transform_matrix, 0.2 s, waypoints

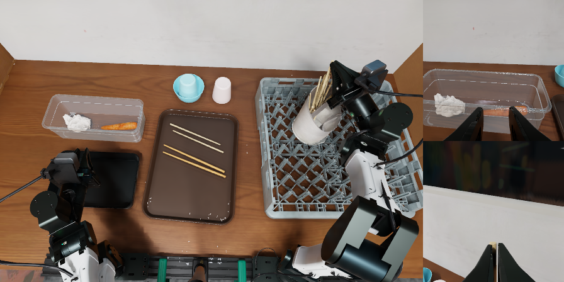R 455 -313 378, 86 47 20, 46 -88 9, 3. L 271 323 217, 99 6 -9, 6 -100 0, 19. Camera 8 -4 869, 43 -2 -90, 2 -100 3
right matrix: -0.216 0.460 0.861 0.455 -0.010 -0.883 0.469 -0.313 0.976 0.093 0.195 0.378; gripper: 0.003
left matrix: 0.091 0.064 0.994 0.271 0.005 -0.998 0.064 0.323 0.996 -0.001 -0.091 0.217; gripper: 0.019

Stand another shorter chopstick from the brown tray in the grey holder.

right matrix: -0.156 0.470 0.869 0.454 -0.036 -0.881 0.471 -0.318 0.987 0.042 0.155 0.327; gripper: 0.000
left matrix: 0.090 0.063 0.994 0.271 0.005 -0.998 0.063 0.323 0.996 -0.001 -0.091 0.217; gripper: 0.020
